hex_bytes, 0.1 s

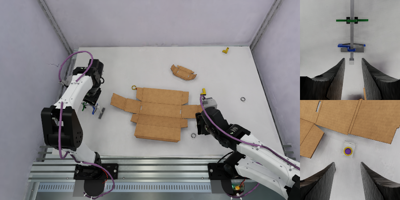R 215 879 367, -16 71 69, 98 1 22, 43. L -315 829 475, -49 86 12, 25 1 97, 27. Camera 946, -3 87 50, 100 4 0

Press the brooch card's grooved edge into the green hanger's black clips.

80D8107F87FA7FA805827800800800800800800AAD
